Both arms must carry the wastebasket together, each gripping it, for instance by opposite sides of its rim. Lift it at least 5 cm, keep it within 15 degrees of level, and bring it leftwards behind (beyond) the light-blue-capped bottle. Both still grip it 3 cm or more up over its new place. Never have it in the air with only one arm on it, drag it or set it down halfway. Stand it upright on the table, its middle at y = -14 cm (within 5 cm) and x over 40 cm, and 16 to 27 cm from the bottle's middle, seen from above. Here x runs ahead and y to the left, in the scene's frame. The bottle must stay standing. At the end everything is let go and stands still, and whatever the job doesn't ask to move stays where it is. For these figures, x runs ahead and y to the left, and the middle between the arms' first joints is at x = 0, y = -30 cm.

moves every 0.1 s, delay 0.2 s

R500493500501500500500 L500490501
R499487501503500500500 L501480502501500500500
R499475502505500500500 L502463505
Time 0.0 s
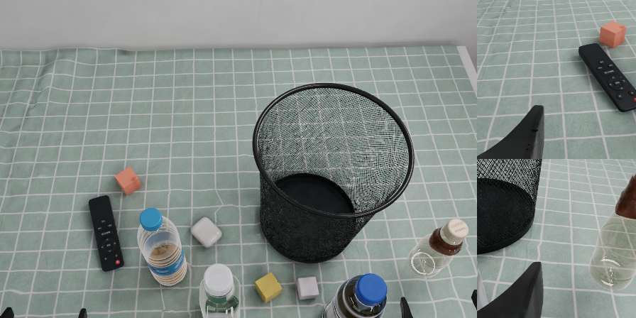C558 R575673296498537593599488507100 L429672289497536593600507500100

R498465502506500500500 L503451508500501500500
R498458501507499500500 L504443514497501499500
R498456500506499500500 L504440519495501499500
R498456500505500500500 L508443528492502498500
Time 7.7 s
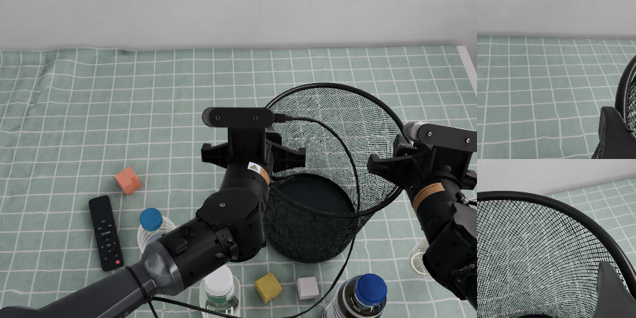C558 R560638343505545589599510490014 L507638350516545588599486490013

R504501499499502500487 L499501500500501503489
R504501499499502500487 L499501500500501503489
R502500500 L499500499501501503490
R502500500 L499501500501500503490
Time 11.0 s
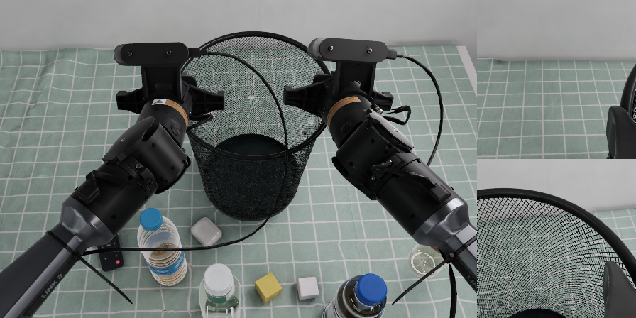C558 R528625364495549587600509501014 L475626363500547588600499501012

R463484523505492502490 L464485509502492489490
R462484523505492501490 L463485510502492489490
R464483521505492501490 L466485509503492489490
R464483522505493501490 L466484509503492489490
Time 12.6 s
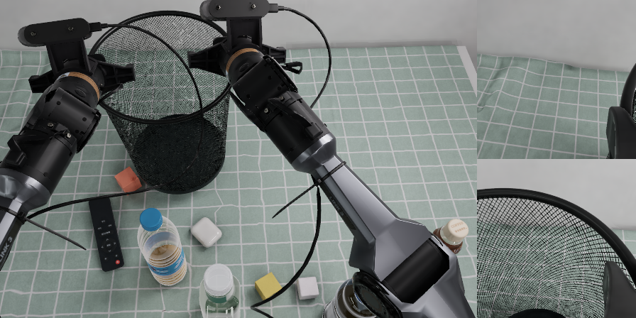C558 R494630384480551584598510518014 L442629374485549586599500517011

R495488505507498502490 L496488503506497489490
R495486505507498502490 L497485503507497489490
R496484505507498502490 L498483502507497489490
R497482504507499502490 L499481502507497489490
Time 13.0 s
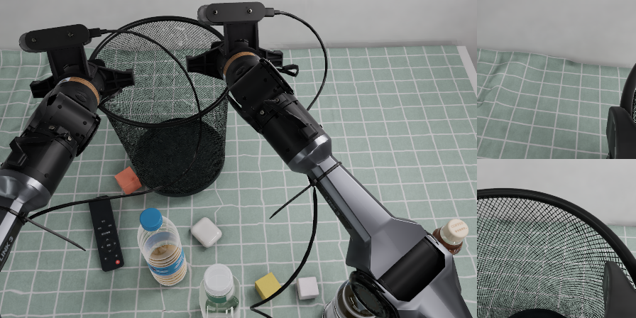C558 R493632384480551583598509518014 L441632374485550585598499518011

R498480504508499502490 L500480502507497489490
R498480503507499502490 L500480502507497489490
R498480503507499502490 L499480502507497489490
R498482503507499502490 L500482501506498490490
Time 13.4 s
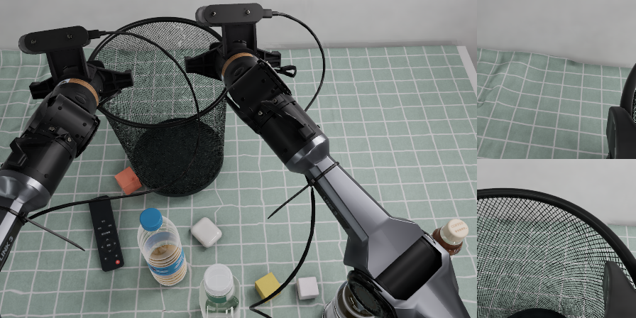C558 R493632384480551584598509518014 L441632374485549586598499518011

R498486502505499502490 L500484500505498491490
R497489500504499502490 L499487499503497492490
R499493499 L500491498502497493490
R499496499 L500494498501497494490
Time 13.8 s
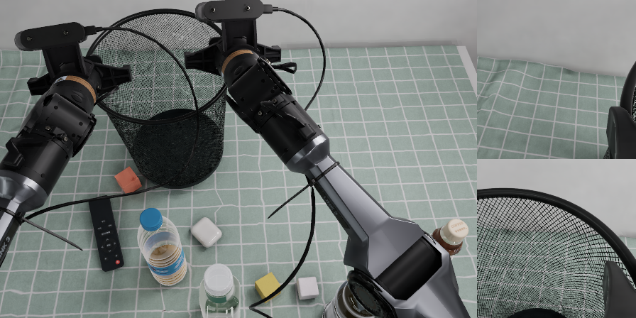C558 R493629386479546586598509519014 L441629375487546588598496517011

R499500498 L500498499500498495490
R499502498 L500500499500498495490
R499502498 L500500499500498496490
R499503499 L500500499500498497490
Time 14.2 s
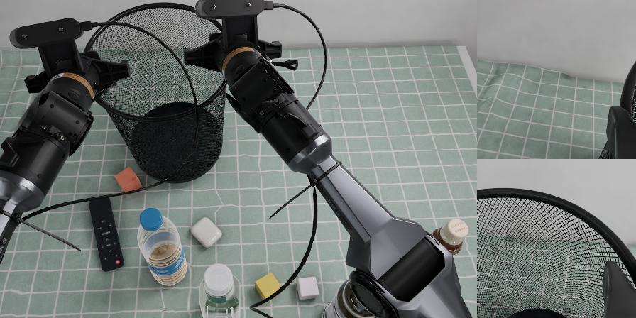C558 R493627386479545587598508520014 L441628375487545588598494518011

R499503499 L500500500500498497490
R499503499
R499502499
R499502499
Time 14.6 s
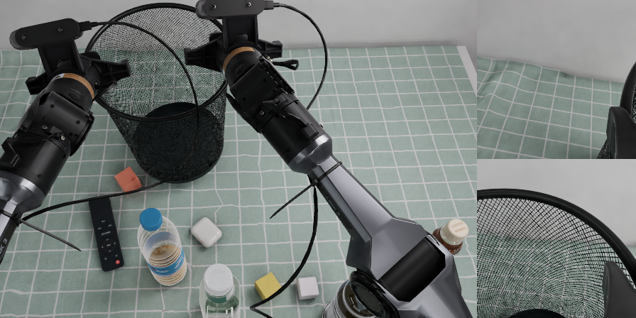C558 R493627386479545587598508520015 L441628375487546588598492519011

R499502499
R499502499
R498501498499500502490 L498498500500500501490
R496500498499500503490 L497495500
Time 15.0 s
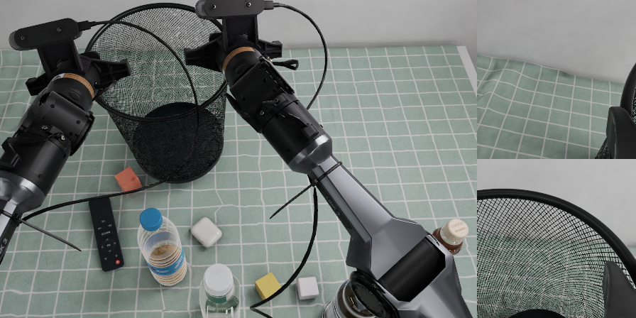C558 R493627386479544587598508520015 L441628374487546588598491519012

R496502498 L496498499
R496504497 L496501499
R496509498498500502490 L496507500499501501490
R496513499 L496511500
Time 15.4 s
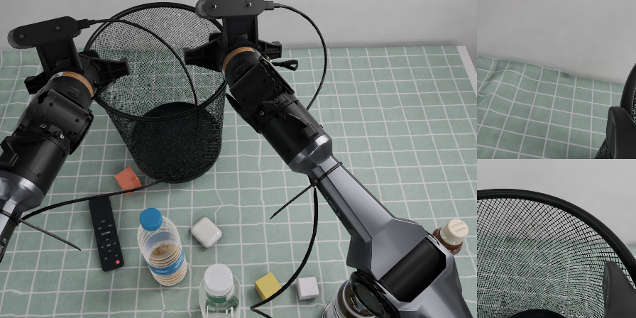C558 R492628385478544587598510519015 L441627374486546588598492520012

R496516501497500501490 L496515503498500501490
R497517504496500500490 L497516505498500500490
R498512504 L498512505
R499515505497500500490 L499515506498501500490
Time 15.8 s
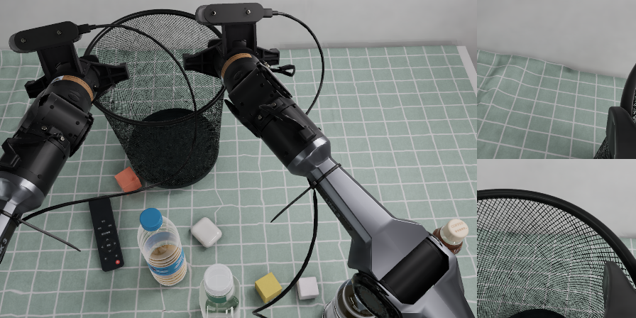C558 R492631385478546586597511519015 L440630374486547587598493520012

R500517505496500500490 L500517507497501500490
R500517505496500500490 L500517507497501500490
R500518505496500500490 L499517507497501501490
R500515505496500500490 L499515507
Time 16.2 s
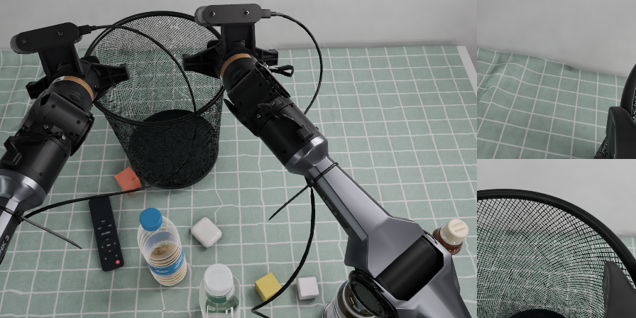C558 R491633386478547585597511519015 L440633375486549586598493520012

R500512505 L499511506
R500512504 L499512505
R501512502 L500512505499502501490
R501511502 L500511504
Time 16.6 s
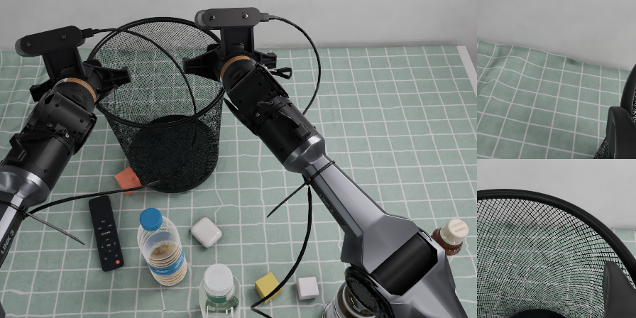C558 R491636387477549584597511520015 L439635376486551585598493521012

R501510502 L500509504
R501507501 L500507503
R501506501 L501506503
R501506501 L501506503
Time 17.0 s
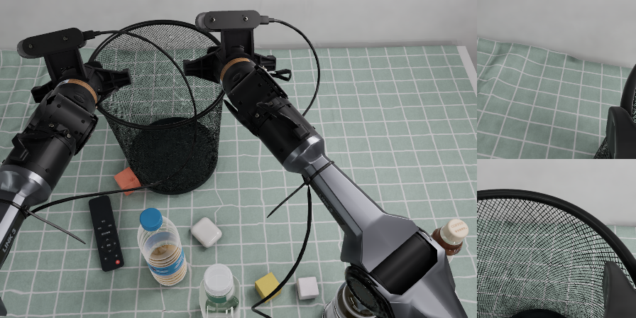C558 R491638388477550584597512519015 L439636376485551585598493521012

R501505501 L501506503
R501504501 L501505503
R501504501 L500504502
R500504501 L500503501
R500503500 L499502501
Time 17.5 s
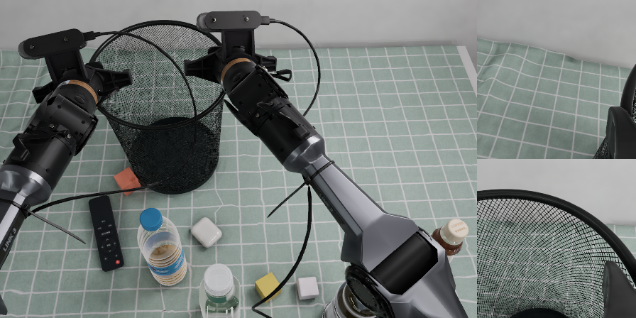C558 R491638388478550584597512519015 L439637377487551585598492520012

R500502500
hold
hold
hold
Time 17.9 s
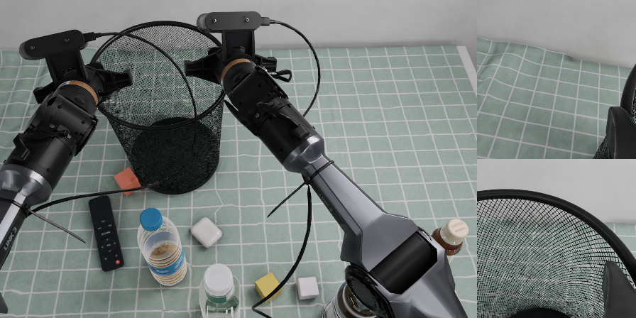C558 R491638388478550584597513519015 L439638377487551585598492520012

R500501500500499499518 L500500500499500501522
R500501500500499499518 L499500500499500501522
R500500500501499498513 L500501499499501503515
R499498500502498495500 L502505498498503506500
R498497500502497495500 L502505498498503506500
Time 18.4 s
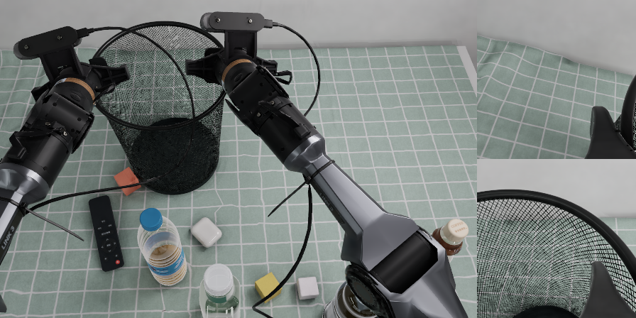C558 R492640388478552583597517516031 L438636377487550585596486523032

R498496500503497496500 L501505498498502505500
R498496500502498498500 L501505498498501504500
R498491499502499499515 L501499497499501502514
R498485498502499500515 L502493497499501501514
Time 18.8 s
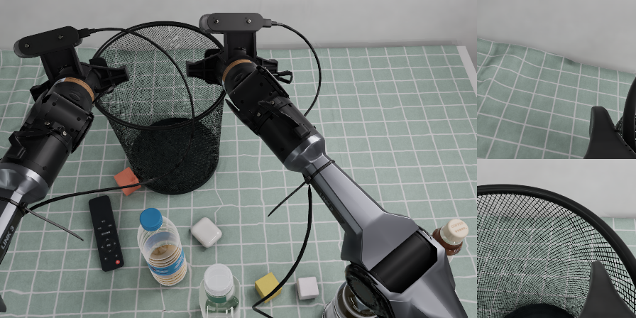C558 R492640388478552583598513517031 L438636377486550585597490521032

R500474489501499500520 L504479489500500500519
R501468480500500500514 L506465481500500499513
R503463468499500501507 L508455469501500498506
R503455458 L509451461
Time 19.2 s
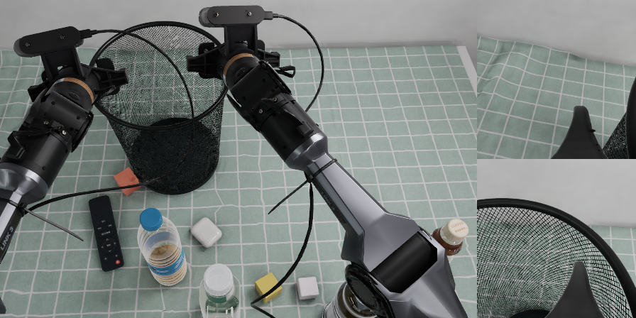C558 R493634387479551584598511518057 L438634375485552584598494521058

R502466468 L507466471
R501483482 L505481485
R500497493 L503492495
R501504498 L503496499
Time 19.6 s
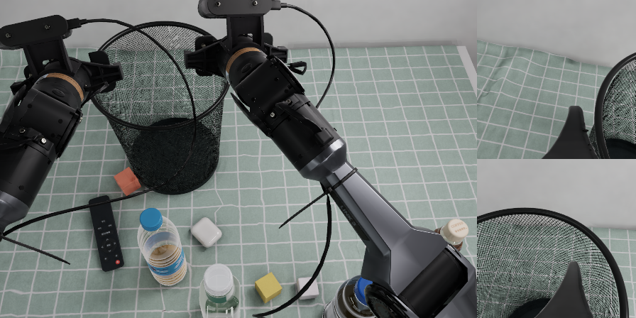C558 R493621376476549584597513520057 L440622365485552584598494521058

R501503498 L503496499
R501502498 L503495499
R500501499 L503495499
L502496500
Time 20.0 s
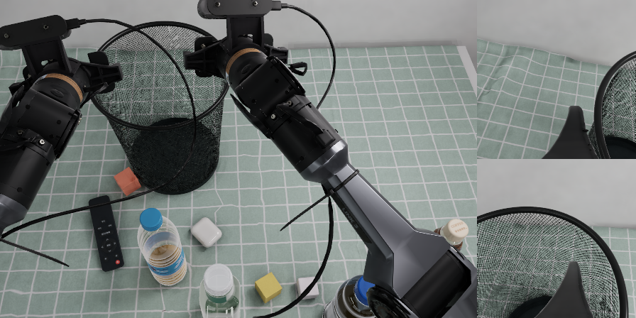C558 R494623376477550583597512519057 L441622365486552584598493521058

R500498499 L501497500
R500497499
R500497500
R500498500
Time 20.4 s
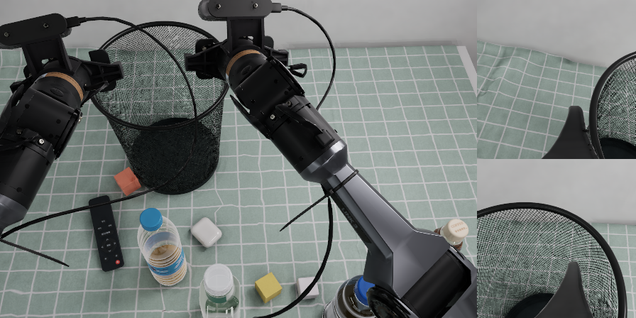C558 R494623376478551583598512518057 L441621365486551585598492521058

R500498500
R500498500
R500498500
hold
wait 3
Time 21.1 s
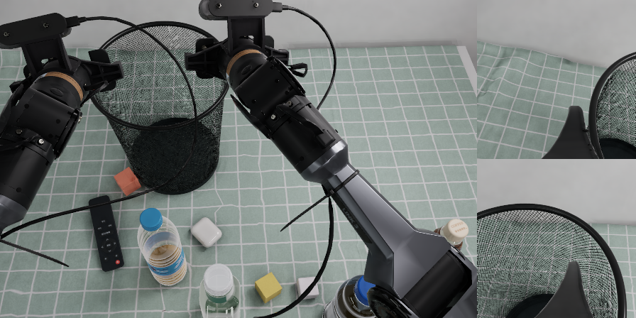C558 R494623376478551583598513518057 L441621365486551585598492521058

hold
hold
hold
hold
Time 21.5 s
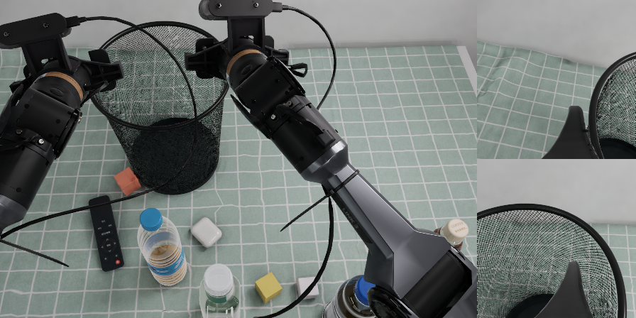C558 R494623376478551583598513518057 L441621365486551585598492521058

hold
hold
hold
hold
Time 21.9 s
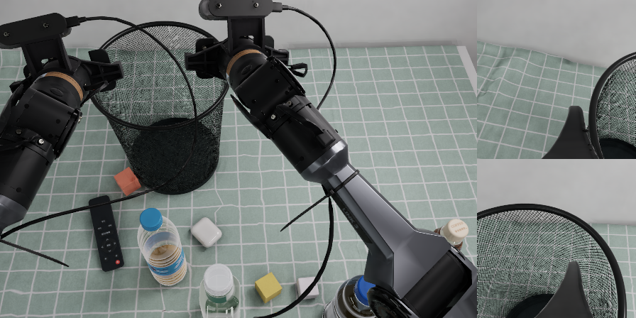C558 R494623376478551583598513518057 L441621365486551585598492521058

hold
hold
hold
hold
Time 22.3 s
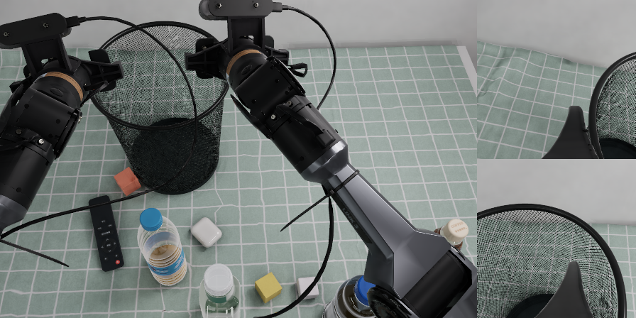C558 R494623376478551583597513518057 L441621365486551585598492521058

done
